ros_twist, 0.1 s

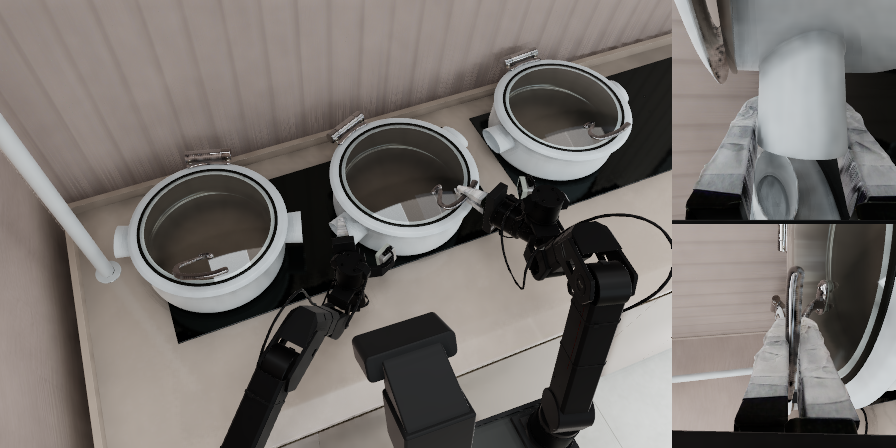R 446 -322 177, 87 45 -17, -15 -8 -99, 8. L 497 -72 78, 96 -25 -16, -18 -8 -98, 43. Camera -111 148 1120, 51 -17 -84, -32 -95 0

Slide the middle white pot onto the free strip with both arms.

right_twist: {linear: {x: -0.047, y: 0.042, z: 0.000}, angular: {x: -0.01, y: -0.01, z: -0.25}}
right_gripper: {position: 0.000}
left_twist: {linear: {x: 0.018, y: 0.030, z: 0.001}, angular: {x: -0.01, y: -0.01, z: -0.24}}
left_gripper: {position: 0.000}
